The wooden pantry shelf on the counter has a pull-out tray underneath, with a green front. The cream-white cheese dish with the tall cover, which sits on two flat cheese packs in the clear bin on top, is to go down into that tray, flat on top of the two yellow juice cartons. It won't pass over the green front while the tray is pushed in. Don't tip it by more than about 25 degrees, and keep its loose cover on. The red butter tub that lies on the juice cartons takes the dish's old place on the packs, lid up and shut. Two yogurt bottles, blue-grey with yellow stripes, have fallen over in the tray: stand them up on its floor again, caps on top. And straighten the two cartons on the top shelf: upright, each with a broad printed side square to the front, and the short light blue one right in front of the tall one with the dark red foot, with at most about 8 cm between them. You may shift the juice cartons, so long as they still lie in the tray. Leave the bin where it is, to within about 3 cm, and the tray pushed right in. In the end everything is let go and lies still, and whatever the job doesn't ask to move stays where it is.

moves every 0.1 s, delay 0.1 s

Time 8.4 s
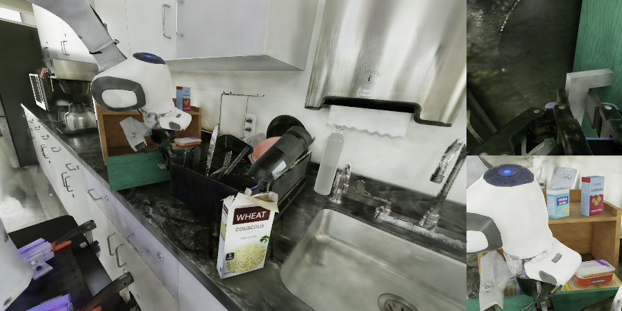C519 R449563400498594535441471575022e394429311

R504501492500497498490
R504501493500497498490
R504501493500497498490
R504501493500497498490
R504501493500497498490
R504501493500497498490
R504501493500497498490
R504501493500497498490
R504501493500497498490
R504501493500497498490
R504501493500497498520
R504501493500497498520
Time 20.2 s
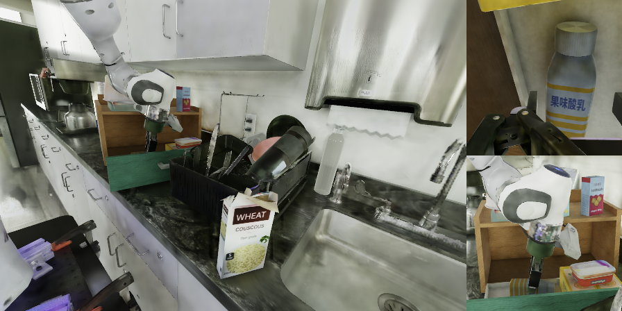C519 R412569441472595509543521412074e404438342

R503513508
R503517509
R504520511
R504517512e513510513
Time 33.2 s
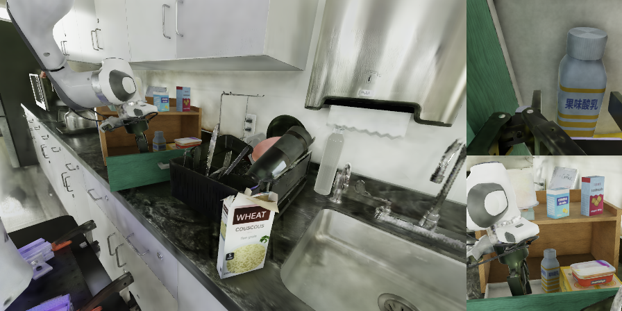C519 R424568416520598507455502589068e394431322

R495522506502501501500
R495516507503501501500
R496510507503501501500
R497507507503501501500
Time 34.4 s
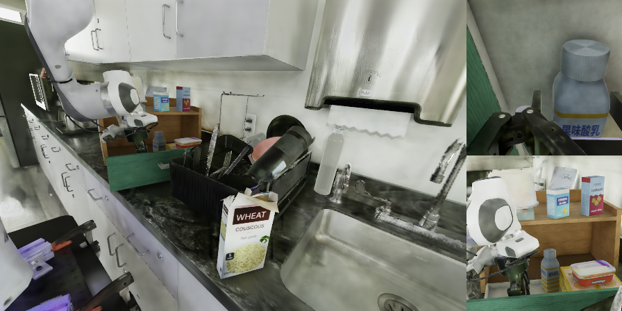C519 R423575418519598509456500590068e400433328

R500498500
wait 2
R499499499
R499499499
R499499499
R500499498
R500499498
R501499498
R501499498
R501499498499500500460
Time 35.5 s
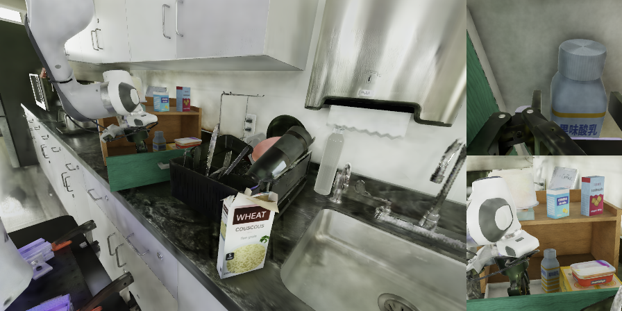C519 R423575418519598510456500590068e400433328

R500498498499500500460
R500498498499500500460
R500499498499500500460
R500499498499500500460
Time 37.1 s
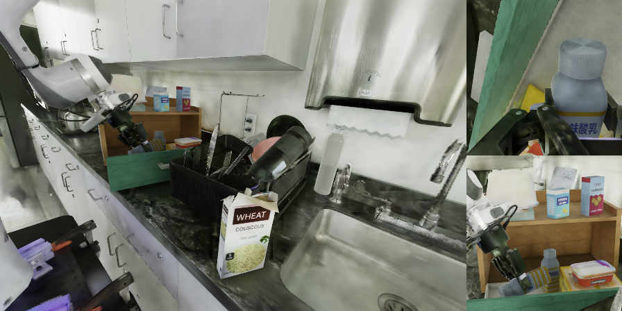C519 R422557417556582509421550536047e387430318

R497495519476447464490
R494497521475447464490
R492498522475448463490
R489498525473449463490
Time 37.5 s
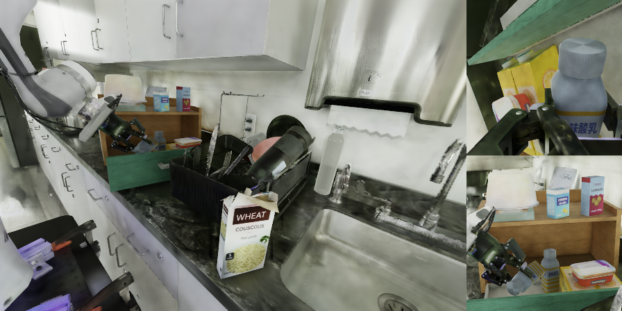C519 R422554420575561526442580482047e386430320

R486498527472449462490
R483499531471451461490
R481500533471452459490
R478501536471454458490
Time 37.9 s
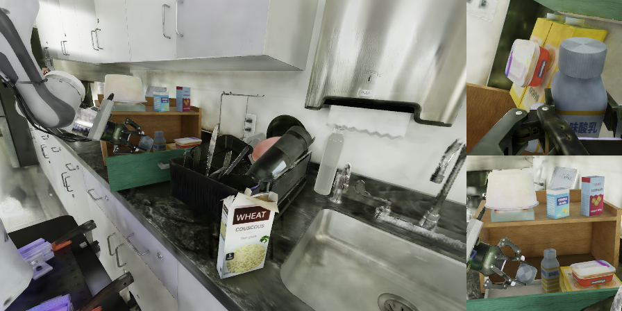C519 R420552426577539551497581442047e388431324

R476503537470455457490
R475505538471457456490
R476506539471458455490
R479508537473461457490
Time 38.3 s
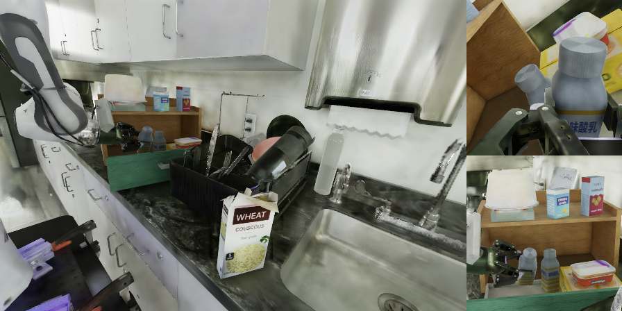C519 R415550436564524573557549434047e391432328

R482509536475464459490
R485521529482474471490
R487532525488483483490
R489536518493491493490
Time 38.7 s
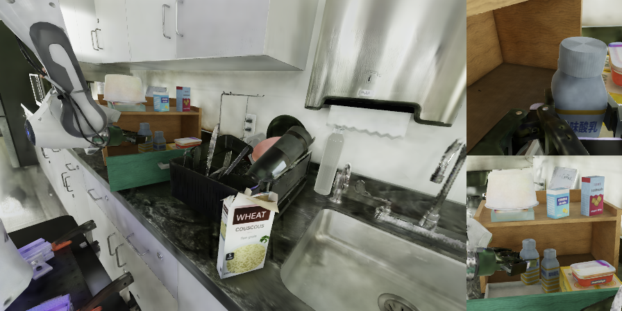C519 R412549443548519586586508450047e394433331

R490537515496494499490
R492530512497496502490
R492522510498497503490
R493515509498497503490
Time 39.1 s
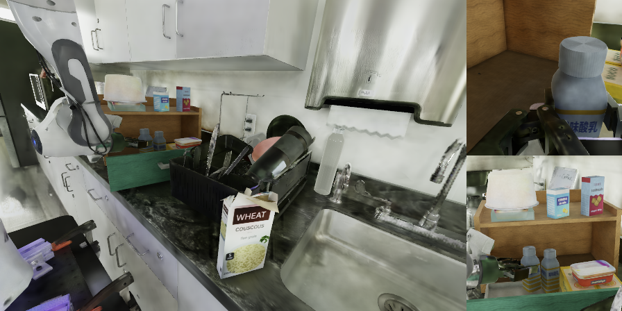C519 R411556446545519587589498455047e401437339

R492510509499497503490
R493508508499497503490
R493508507499497503490
R494509506499497503490
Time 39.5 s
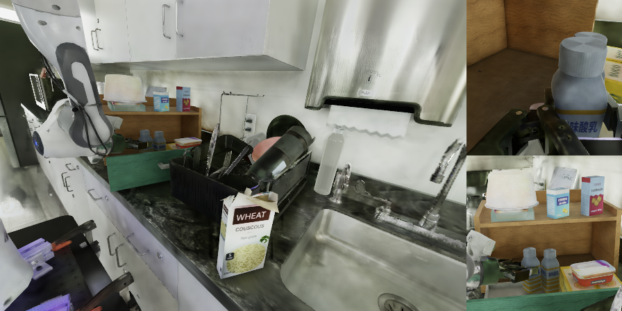C519 R411557446545519587589498455047e402437341

R496508504499498503490
R498506502499499503490
R500504501
hold
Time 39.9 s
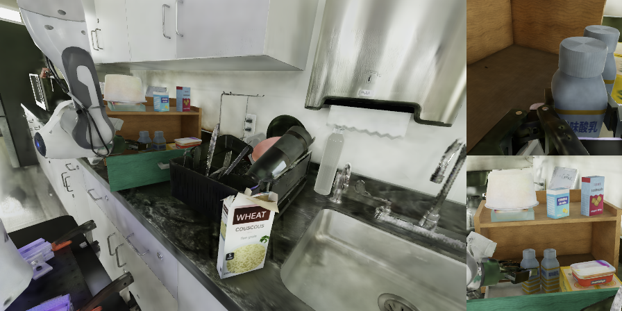C519 R409559448542520588590498457047e403439343

hold
R501498499
R500498498
R500498498
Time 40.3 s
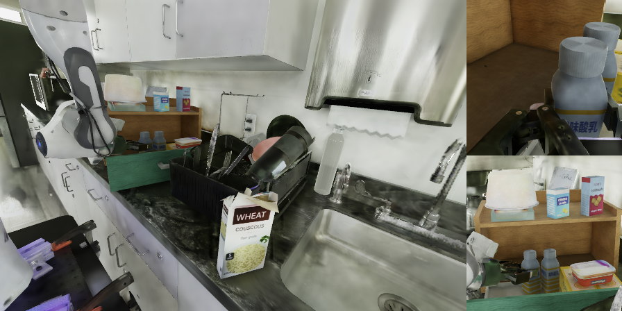C519 R409560448542521588590499457047e404439343

R499498498
R499498498
R499498498
R499498498
R499498498500500500540
R499498498500500500540
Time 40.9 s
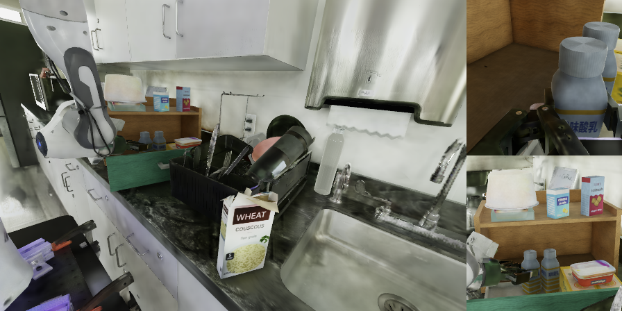C519 R409560448542522588590500457047e404439343

R495494489500500500540
R491492480500500500535
R487490468499501500527
R486487458499502500518
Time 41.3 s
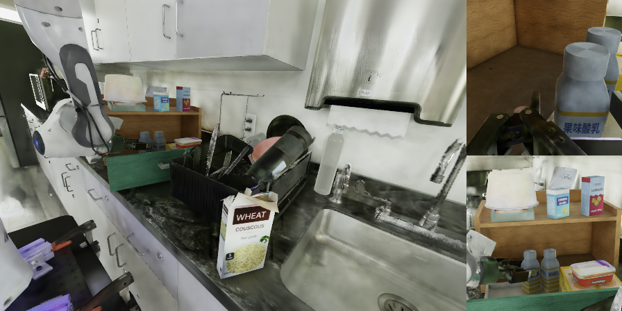C519 R407558447541521589591500458074e401437340

R501485453492509500510
R516484450485515501500
R532479453478521503500
R541474457474523504500
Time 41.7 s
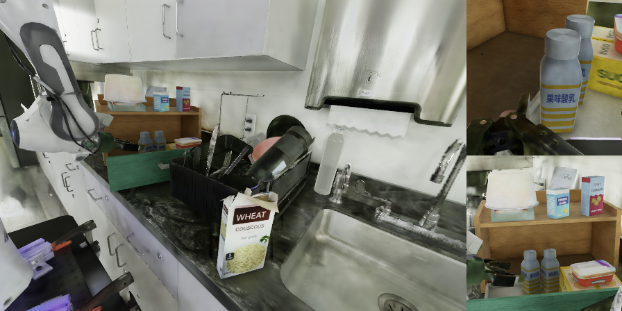C519 R407557435548532582587498450088e392433328

R545470468473522508500
R545470480473520511500
R541474495477515515500
R536479506480511517500
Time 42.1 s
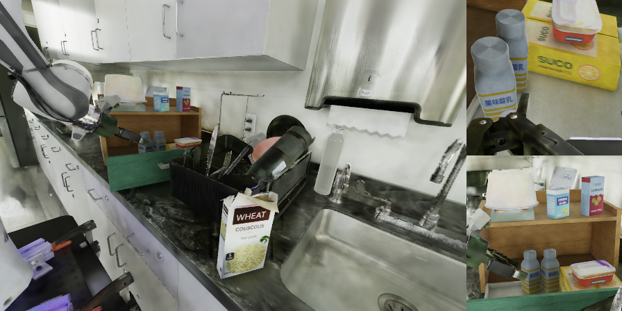C519 R420550424561555558573490433088e380430311

R533486512483506520500
R531491514485502522500
R532495515488499524500
R532498516490497525500
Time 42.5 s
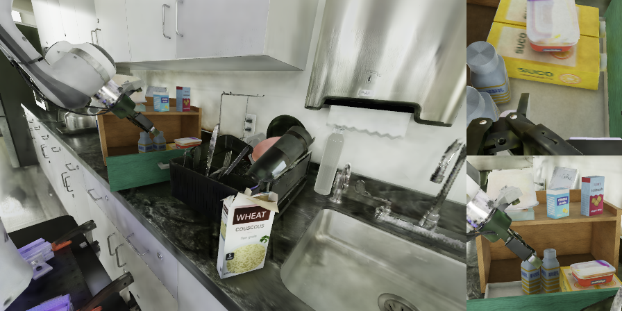C519 R428542426555571544568493427088e380430307

R530503516493495524500
R528508517495493524500
R525517520497493521500
R524525524498493518500
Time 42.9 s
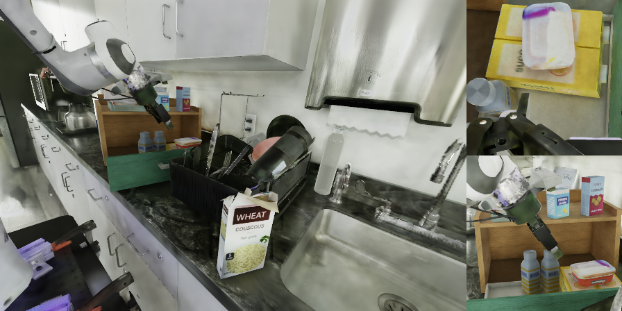C519 R440534431534583544569510429088e388429306

R516533525496494512500
R510539524495495508500
R503537518494495504500
R500533512494496503500
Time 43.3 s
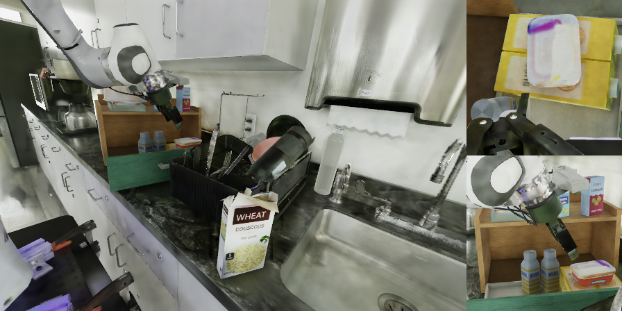C519 R445535437523585547570519431088e395429311

R499529506494497502500
R499525502494497502500
R499523501494497502500
R499523500494497502500
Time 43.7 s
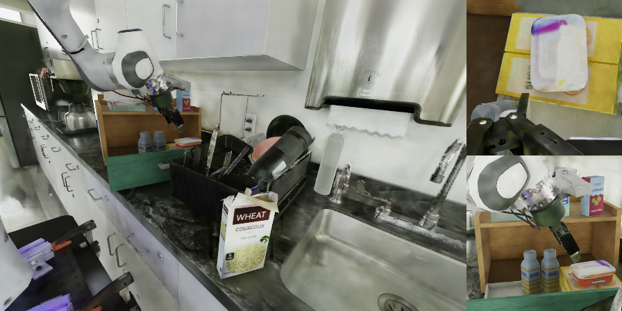C519 R445537439522585547570519432088e396430315

R499521500494498502500
R500517500495499502500
R500510500497499501500
R500503500
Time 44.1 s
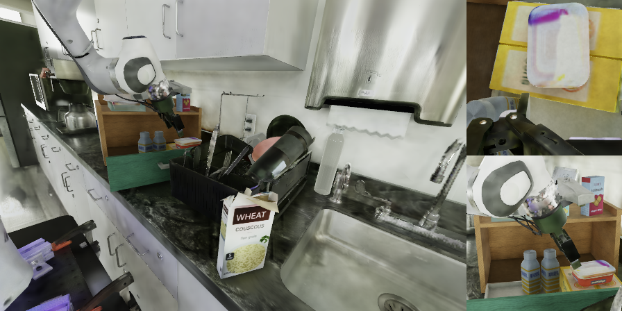C519 R445543439520587544572518432088e398430318

R500498499
R499496498
R499496497
R499497497
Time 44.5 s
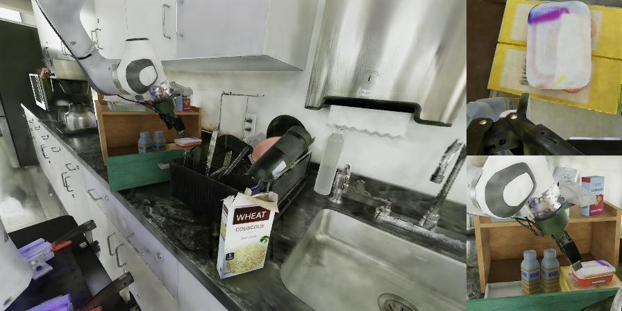C519 R445544440520588543572517433088e398430320

R499497497
R499498497
R499498497
R499499497
R499500497
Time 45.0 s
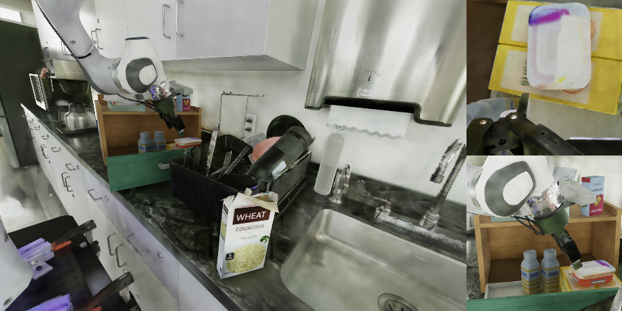C519 R446543440520588544572517433088e398430319

R499501497
R499501497
R499501498
hold
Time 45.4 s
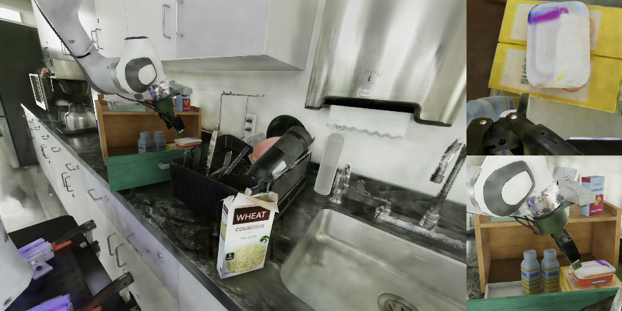C519 R445543439520588543572517433088e398430319

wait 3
R502506507
R504512513
R505518519
R507523525
R508524530
